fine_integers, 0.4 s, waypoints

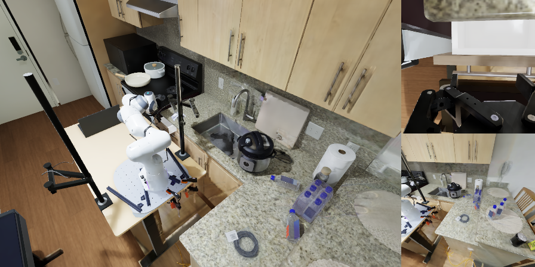R 409 665 160, 19 17 -97, -2 -98 -18, 88. Camera -324 -783 1353, 50 56 -66, 74 -67 0
40943,66468,16041,-29533,614,-2820,8820

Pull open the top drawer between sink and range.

44594,66765,15914,-29533,1334,-2341,8818
